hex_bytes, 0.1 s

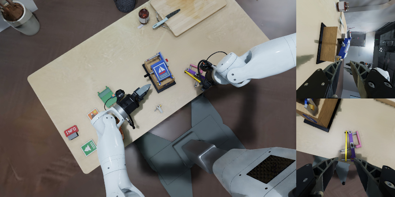R 269 804 221, -6 99 16, 64 -8 76, 41. L 4 777 182, 71 18 68, 10 -98 15, 22. Camera 903, 0 99 17, 100 0 0

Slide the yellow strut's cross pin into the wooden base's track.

7EC8018718137EA7FFCAF800800800800800800B5D
